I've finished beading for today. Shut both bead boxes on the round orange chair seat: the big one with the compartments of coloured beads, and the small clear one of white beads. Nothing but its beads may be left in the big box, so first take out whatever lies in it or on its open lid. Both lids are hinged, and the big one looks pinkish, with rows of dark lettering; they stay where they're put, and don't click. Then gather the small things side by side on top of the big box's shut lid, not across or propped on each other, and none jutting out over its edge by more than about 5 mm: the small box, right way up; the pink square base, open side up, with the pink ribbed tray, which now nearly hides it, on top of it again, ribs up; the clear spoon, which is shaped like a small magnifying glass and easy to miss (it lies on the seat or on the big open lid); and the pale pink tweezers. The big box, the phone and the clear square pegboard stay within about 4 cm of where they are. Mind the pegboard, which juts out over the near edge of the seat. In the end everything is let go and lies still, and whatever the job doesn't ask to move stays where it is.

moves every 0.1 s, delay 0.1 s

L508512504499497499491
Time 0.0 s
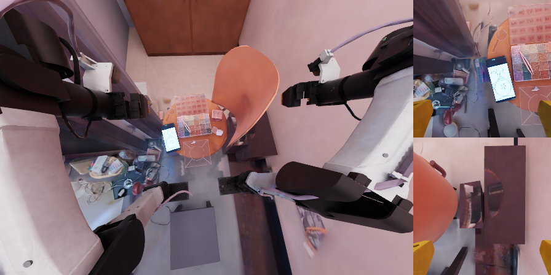C571 R581580316494589546599501512094 L441579300497589546600500507094

L515525508498494498491
L521533509497491498495
L514520503498491499500
L512518503499489499490
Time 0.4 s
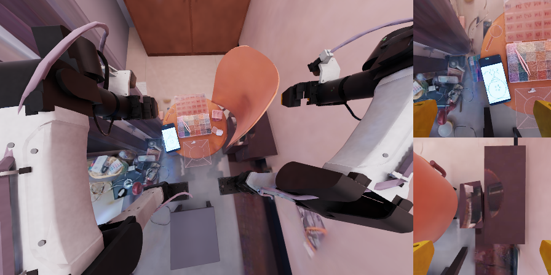C571 R581580316494589546599501512094 L448590303498591540600498509086

L514520506500487499490
L519529508499487498495
L512520504499488499500
L511521505499488499490
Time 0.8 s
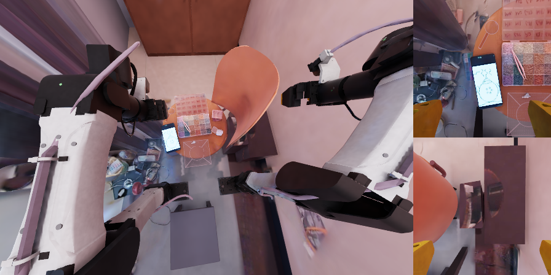C571 R581580316494589546599501512094 L454598305496592539599497517077

L513525508499487499490
L518534510497487499495
L512526506497489499500
L512526507498488499491
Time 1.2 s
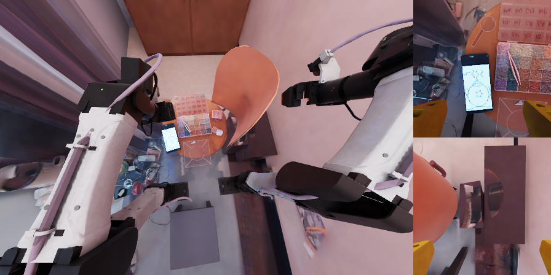C571 R581580316494589546599501512094 L459607308494593536597496525067

L514527509499487500491
L519534510497487499495
L511527506497489500500
L511526507498488500490
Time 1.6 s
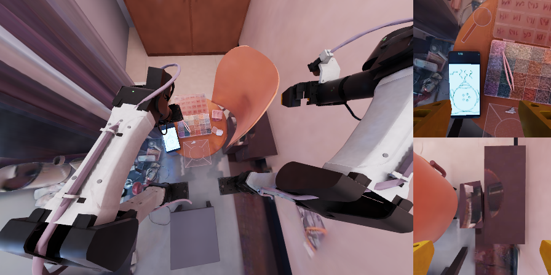C571 R581580316494589546599501512094 L465617311492594532594496533059

L514527509499488500490
L519535510498487500495
L512527505497489500500
L511526506498488500490
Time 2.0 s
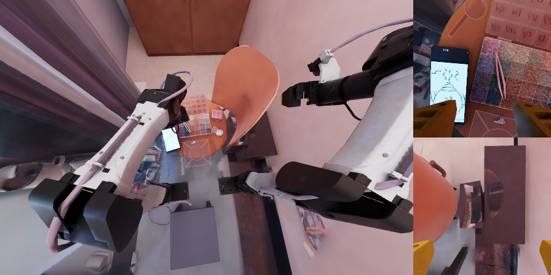C571 R581580316494589546599501512094 L471626313491595529591497541050

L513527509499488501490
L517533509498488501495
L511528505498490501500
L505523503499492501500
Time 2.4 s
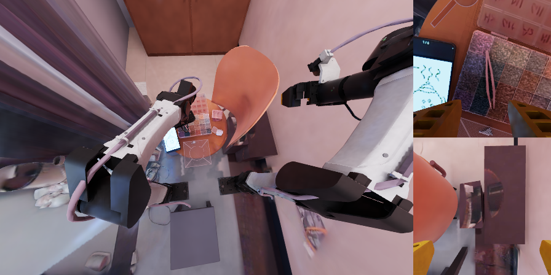C571 R581580316494589546599501512094 L476635316489596526587497549041

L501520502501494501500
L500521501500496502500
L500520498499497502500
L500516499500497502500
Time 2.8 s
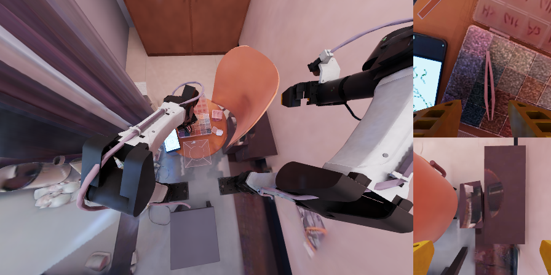C571 R581580316494589546599501512094 L477641317488596526585497552041

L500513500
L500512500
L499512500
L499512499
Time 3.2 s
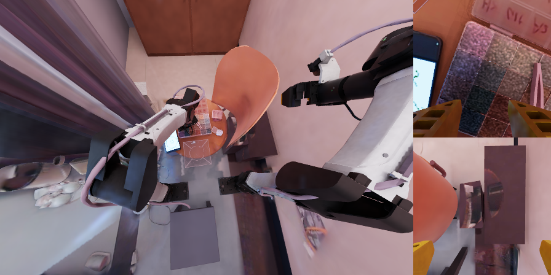C571 R581580316494589546599501512094 L478644317488596526585496553041

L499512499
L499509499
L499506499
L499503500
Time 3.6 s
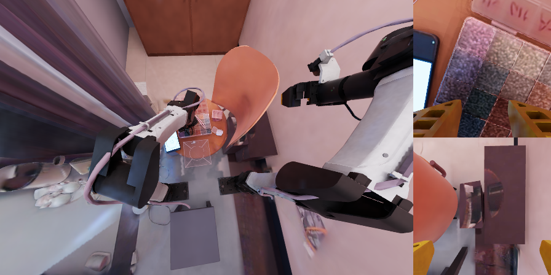C571 R581580316494589546599501512094 L478647317488596525585497553041

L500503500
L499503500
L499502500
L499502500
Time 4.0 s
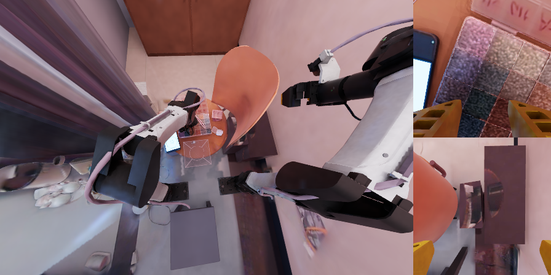C571 R581580316494589546599501512094 L478647317487596526584497554041

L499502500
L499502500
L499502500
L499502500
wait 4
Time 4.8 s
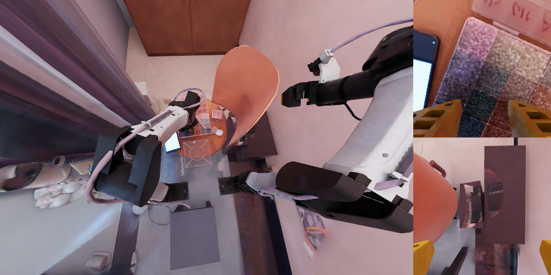C571 R581580316494589546599501512094 L477647317486596526584498554041

hold
L503482501504500498500
L505463502509500496500
L519463507505499495500
L532467512499498494500
L536478517496497494500
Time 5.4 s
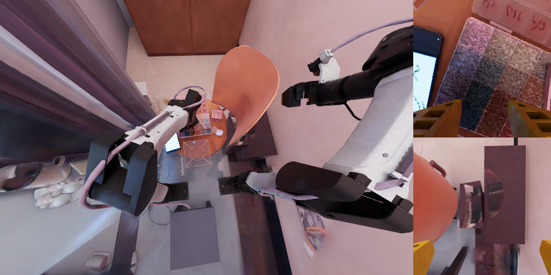C571 R581580316494589546599501512094 L481640317487596526584497554041

L539490518493496493500
L538496514491496493500
L538497514492496492500
L529495511495497493500
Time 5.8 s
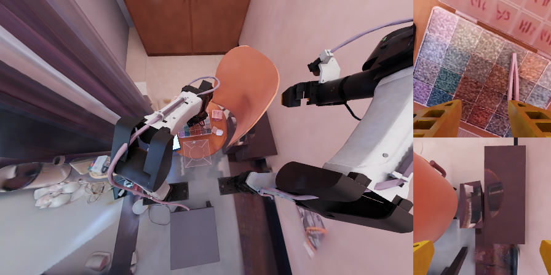C571 R581580316494589546599501512094 L492640322488598516583501556041

L519500507498498494500
L512505505500498495500
L510508503499499496500
L509509502499500496500
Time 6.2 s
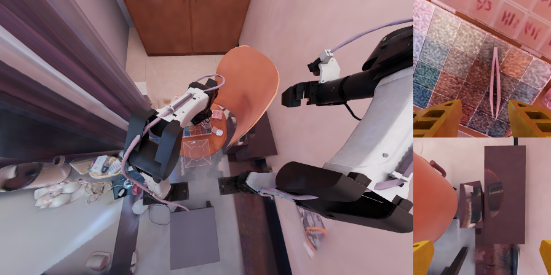C571 R581580316494589546599501512094 L495642323490598514581500558041

L507509500499500496500
L506509499499500497500
L505510497498500497500
L506510497498500497500
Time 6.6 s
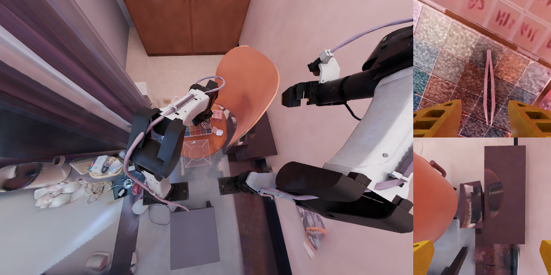C571 R581580316494589546599501512094 L496645324491598515581499558041

L505510497497500497500
L505507497497500497500
L505504498498500497500
L505501498
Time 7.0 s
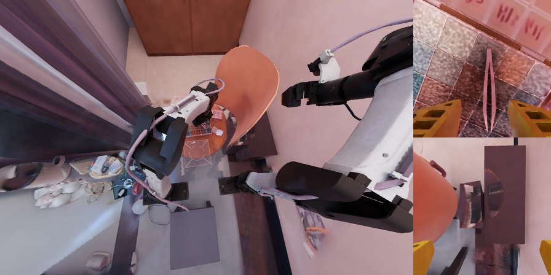C571 R581580316494589546599501512094 L497647324491599514581499559041

L504501498
L504501498
L504501498
L504500498
L504500498
L504500498
L504500498
L504500498
L504500498
L504500498
L504500498
L504500498
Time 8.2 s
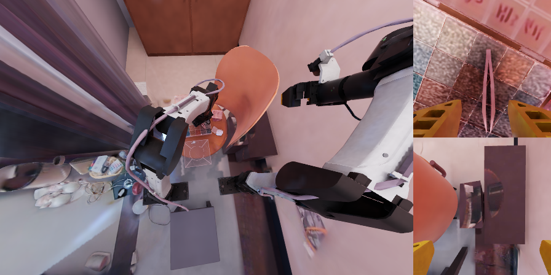C571 R581580316494589546599501512094 L497647324491599514581499559041

L503500498
L502500498
hold
hold
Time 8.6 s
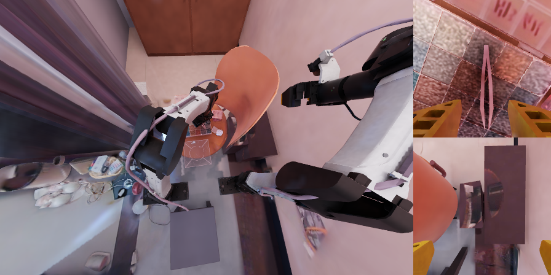C571 R581580316494589546599501512094 L498647323493599513581498559041

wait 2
L501502501
L501505502500498500500
L501506503
L501509502
L501510502
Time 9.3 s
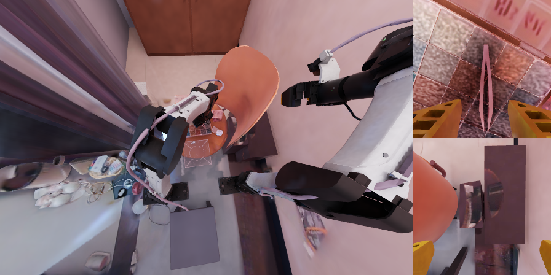C571 R581580316494589546599501512094 L498649324493599513580498560041

L500509501
L499509499498500501500
L499510499
L500509500
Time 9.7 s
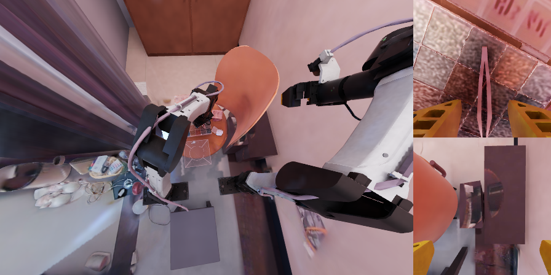C571 R581580316494589546599501512094 L498651324493599512580498560041

L500509500498500501500
L500510500
L500500500500500500500
hold
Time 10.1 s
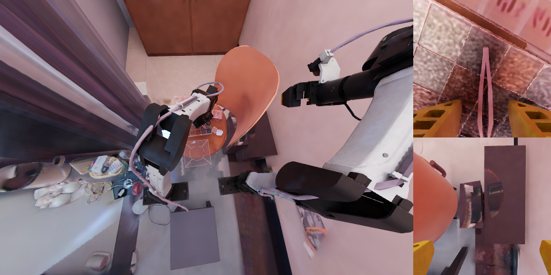C571 R581580316494589546599501512094 L498652324493599512580499560041

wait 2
L500501500500500500495
L500501500500500500495
L500500500500500500492
L500500500500500500492
L500500500500500500492
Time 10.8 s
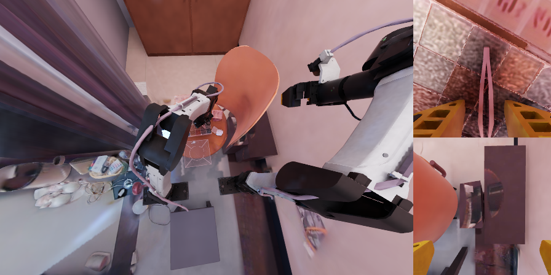C571 R581580316494589546599501512094 L498652324492599512580499560030

L500500500500500500492
L501500500500500500492
L500500500500500500492
L500500500500500500492
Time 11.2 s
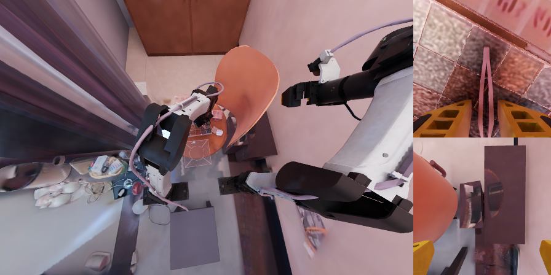C571 R581580316494589546599501512094 L498652324492599512580499560019

L500500500500500500492
L501500500500500500493
L500500500500500500494
L500500501500500500495
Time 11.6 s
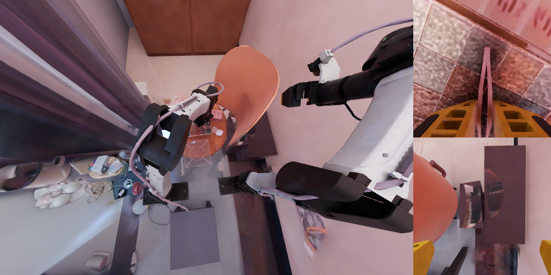C571 R581580316494589546599501512094 L498652324492599512580499560012

L500500500500500500495
L500500500500500500495
L501480500504500498506
L501459499508500496500
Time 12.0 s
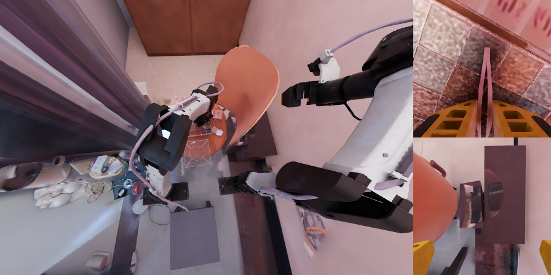C571 R581580316494589546599501512094 L498652324492599512580499560012

L502457484507497496500
L504458473506494497500
L504472470503493498500
L502485466500492500500
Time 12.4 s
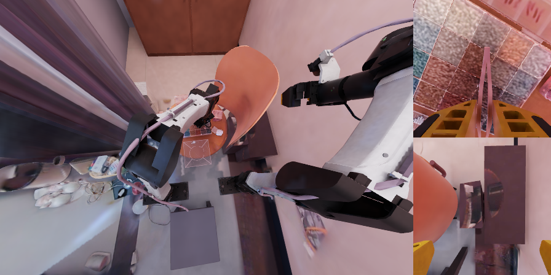C571 R581580316494589546599501512094 L499642316495599515578494562012

L499490463499490501500
L500489460500490501500
L501487461501489501500
L500487461501488501500
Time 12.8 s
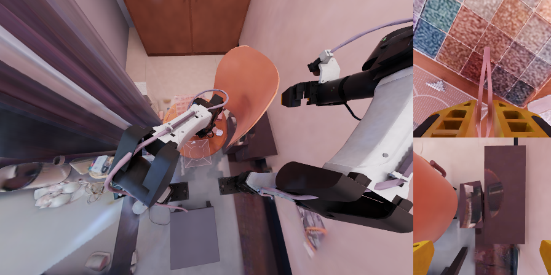C571 R581580316494589546599501512094 L500642302493599510574499567012

L499489462501488501500
L498501466501488502500
L498509471502489502500
L497510480502491501500
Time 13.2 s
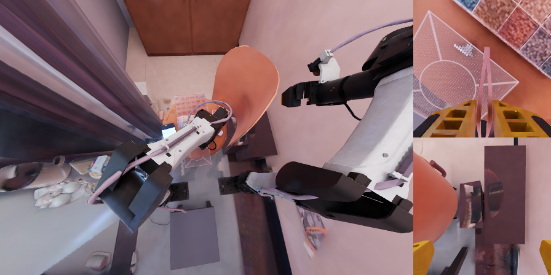C571 R581580316494589546599501512094 L500644289489599505567503574012

L498510493503494500500
L500509502505496499500
L500510504504498500500
L498511502
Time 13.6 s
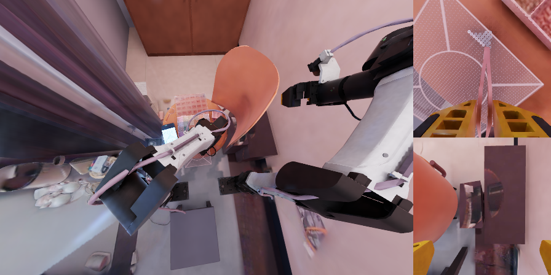C571 R581580316494589546599501512094 L500649286490599507564501577012

L497511502
L496511501
L497509501
L497508502
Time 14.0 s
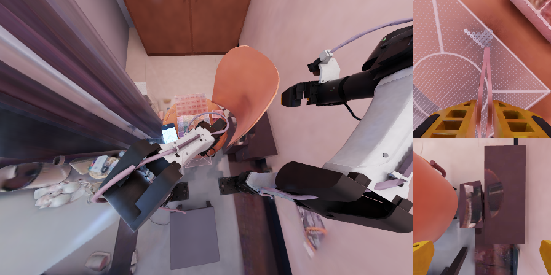C571 R581580316494589546599501512094 L500653286490599507563501577012

L497508502
L497508501
L497505501
L497503501
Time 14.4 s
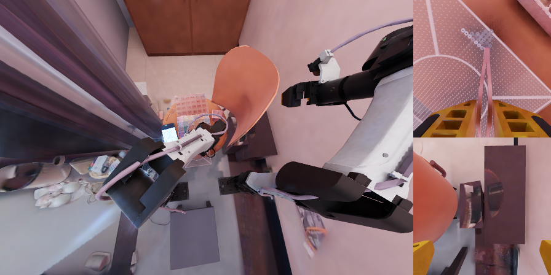C571 R581580316494589546599501512094 L500655286490599507563501577012

L497503501
L497503501
L497503501
L497503501
L497503501
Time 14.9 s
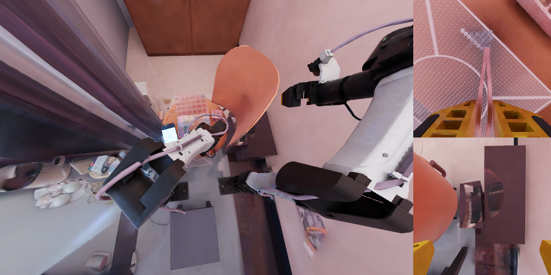C571 R581580316494589546599501512094 L500655287490599508563501577012

L497503501
L497500501501500501514
L497498501
L497498501501500501518
L498498501501500500510
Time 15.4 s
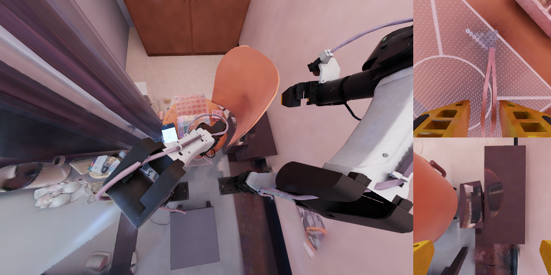C571 R581580316494589546599501512094 L500655287489599508563501577029

L498498501501500500505
L498498501
L498498501
L498498501
L499476501504500497500
L499453502508500494500
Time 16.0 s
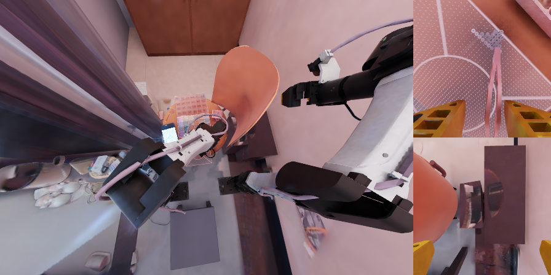C571 R581580316494589546599501512094 L500655286489599508563501577033

L498440511512502490500
L498439522515503487500
L492458533513507488512
L487474540511510489512
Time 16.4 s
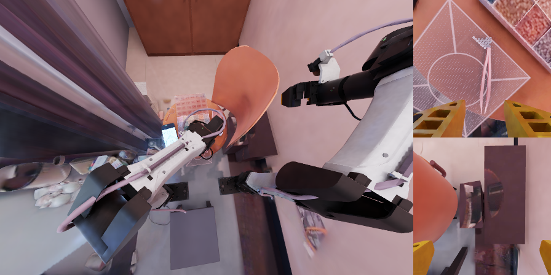C571 R581580316494589546599501512094 L497640290499598519563486577039

L486484543510514490506
L485487540510516490508
L485489538510518491508
L485492536509518491505
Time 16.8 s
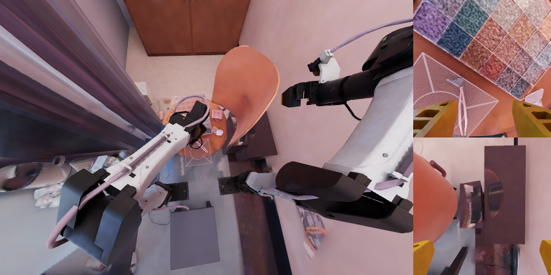C571 R581580316494589546599501512094 L491637305510595531566470569052

L485495534508518492509
L485497535508518492509
L487495537509518492500
L488491540511518491508
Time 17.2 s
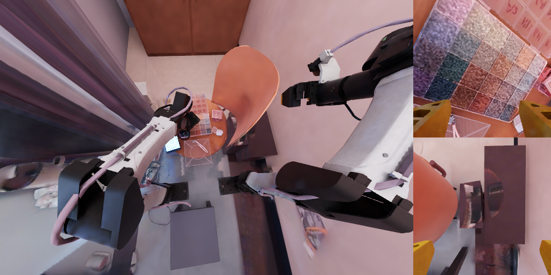C571 R581580316494589546599501512094 L483639316520591536571461559060

L489486544513518491508
L489484546515517490505
L489483547516517491509
L489484546516517491508
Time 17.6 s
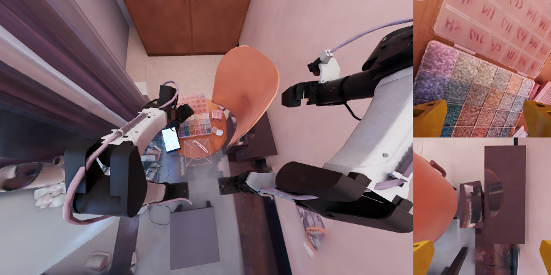C571 R581580316494589546599501512094 L477640329532585542573450546072

L488483546516516491500
L487483547516516491509
L487482547517515491509
L487482547518515491505
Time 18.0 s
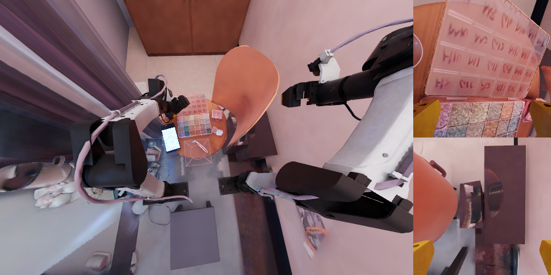C571 R581580316494589546599501512094 L471641342542577547573440532083

L486482546518514492509
L486482544518514492508
L487482540517513493500
L491481531515511494500
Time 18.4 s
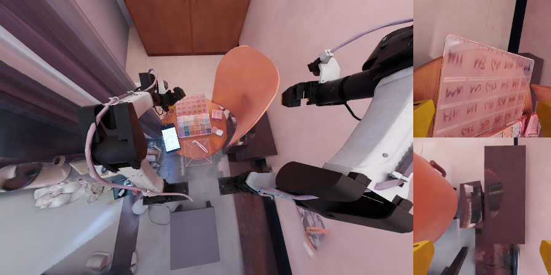C571 R581580316494589546599501512094 L465641355552568552571432518091

L495488522513509495500
L498493516510507496500
L498498512508505497500
L497498511507504497500
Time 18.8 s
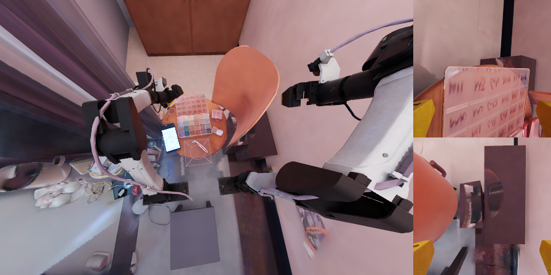C571 R581580316494589546599501512094 L464643359556563554570429509091

L496496510506504498500
L496497508505503498500
L496497509505503498500
L496495510506503498500
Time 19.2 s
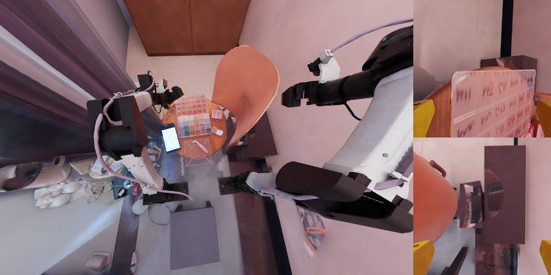C571 R581580316494589546599501512094 L464646360557562554569429508091

L496496509506503498500
L496493509506503498500
L497490507505503498500
L497489507505503498500
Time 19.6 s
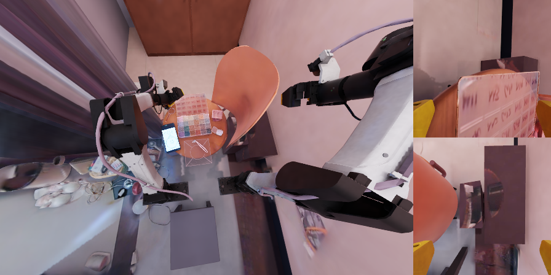C571 R581580316494589546599501512094 L464648361558561554569428507091

L497488507505503499500
L497489507505503499500
L497488507505502499500
L497488507504502498500
L497489507504502498500
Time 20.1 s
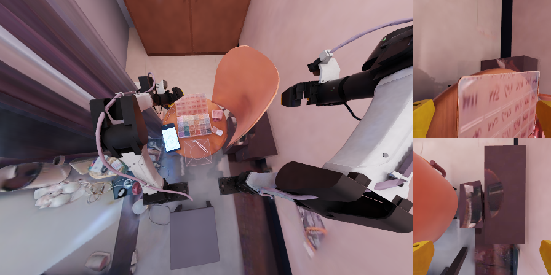C571 R581580316494589546599501512094 L464648361558561554569428507091

L497488507504502498500
L497489507504502498500
L497488507504502498500
L497489507504502498500
L497488507504502498500
L497488507504502498500
L497489507504502498500
L497488507504502498500
L497488507504502498500
L497488507504502498500
L497488507504502498500
L497488507504502498500
L497490506504502499500
L499494503502502499500
L500498501
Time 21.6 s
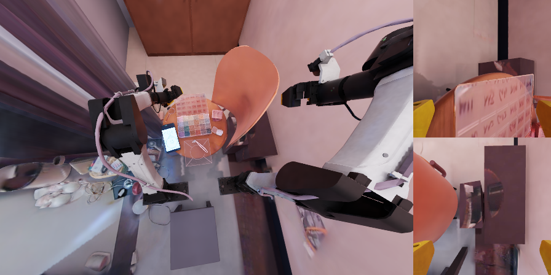C571 R581580316494589546599501512094 L463645362559558556568427503091

hold
hold
hold
hold
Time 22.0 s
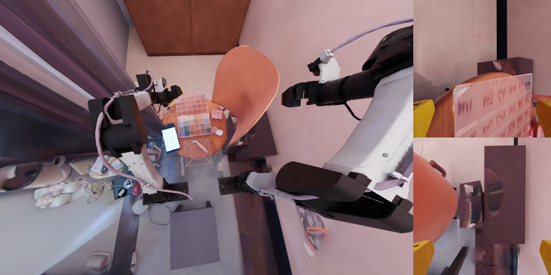C571 R581580316494589546599501512094 L463645362560558555568427503091

hold
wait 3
L503504501
L506508502
L512507503
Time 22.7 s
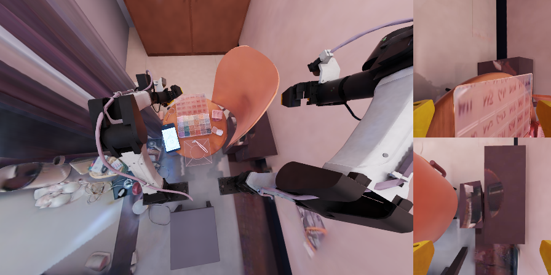C571 R581580316494589546599501512094 L463646363560558555568427503091

L515504503
L518502502
L515503500
L513504499
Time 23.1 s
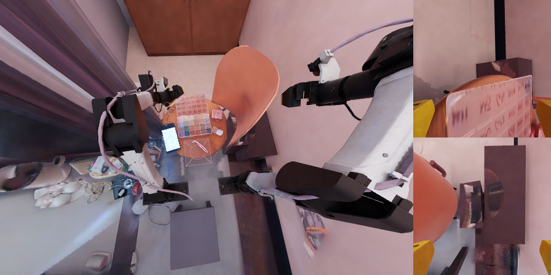C571 R581580316494589546599501512094 L466646364561557555567426501091

L511505499
L512505499498498501500
L514506499498498501500
L514506498498498501500
